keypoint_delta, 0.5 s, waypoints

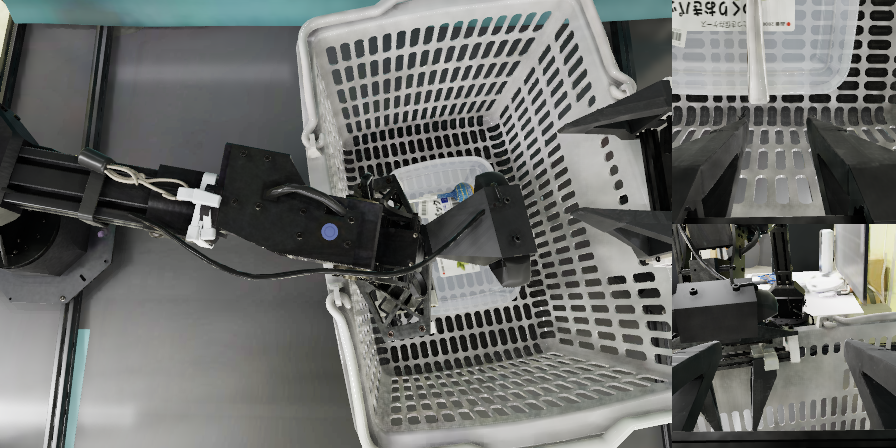R 194 355 131, -99 -14 3, 3 2 100, 66. L 61 513 75, 27 96 5, 17 0 -99, 32. Camera 684, -4 97 24, 100 4 0

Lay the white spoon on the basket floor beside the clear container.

R500500500 L498514499501500505502499497
